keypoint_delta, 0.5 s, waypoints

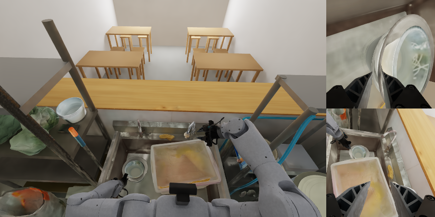R 205 703 477, -56 73 39, 22 -32 92, 33. L -295 1288 414, 17 86 48, 37 -51 78, 15. Camera 1457, 0 71 70, 100 0 0

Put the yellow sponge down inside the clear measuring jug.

R500500500499501496501499504 L503395493505494508495506489
